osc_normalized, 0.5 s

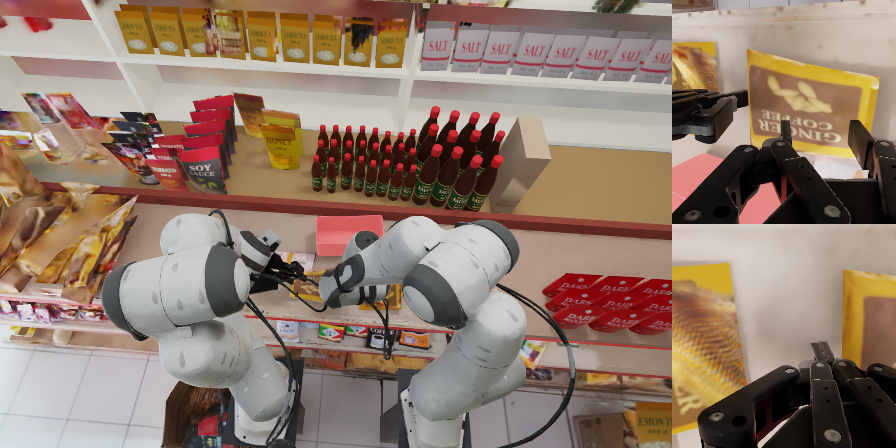R 316 44 18, 0 17 -98, 2 98 17, 1. L 308 185 73, -1 -58 -82, 1 82 -58, 48. Camera -153 39 1250, 50 3 -87, 7 -100 1

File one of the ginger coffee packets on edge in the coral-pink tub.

[-0.004, 0.016, 0.006, -0.002, 0.000, 0.036, 0.99, -0.006, 0.000, -0.190, 0.030, 0.000, 0.012, -0.37]
